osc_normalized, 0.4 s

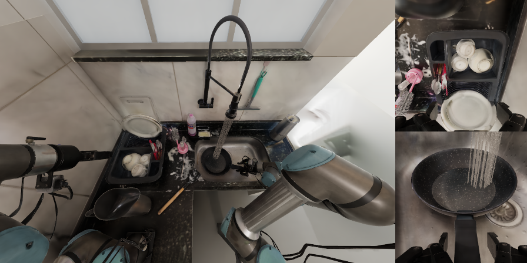R 469 -374 -92, 25 62 -75, 93 -37 0, 62. L 369 371 424, 46 1 -89, -1 100 0, 88. Camera 176 -30 853, 58 0 -82, -1 -100 0

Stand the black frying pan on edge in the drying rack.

[0.001, 0.004, -0.008, 0.012, 0.001, 0.000, 0.55, 0.000, 0.000, 0.000, 0.000, 0.000, 0.000, -1.00]
